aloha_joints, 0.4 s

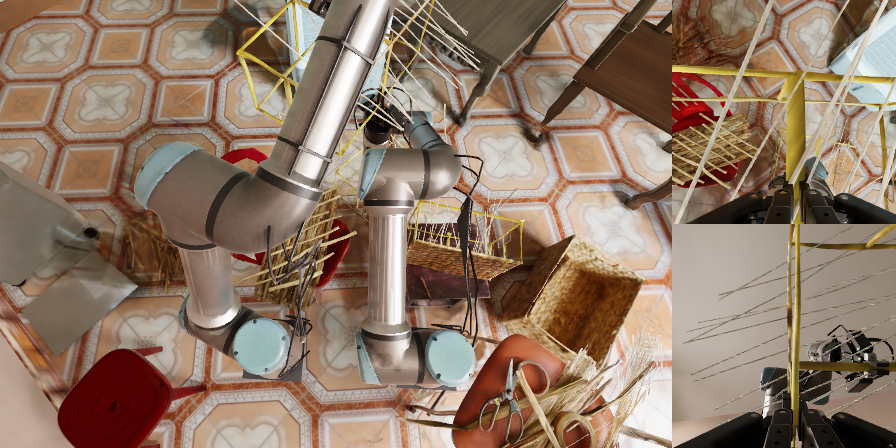R joints 93 -25 59 50 -87 -32, 575 -34 843, -10 6 99, 50 87 0, 7. L joints 66 -68 37 -68 -84 95, 644 95 976, 18 2 -98, 86 -48 14, 7. Camera -22 58 1471, 38 0 -93, 6 -100 2
[1.150, -1.187, 0.648, -1.183, -1.474, 1.658, 0.08, 1.616, -0.436, 1.036, 0.871, -1.512, -0.564, 0.08]

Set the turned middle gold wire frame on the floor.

[1.149, -1.190, 0.655, -1.188, -1.475, 1.660, 0.00, 1.615, -0.443, 1.041, 0.871, -1.510, -0.564, 0.00]
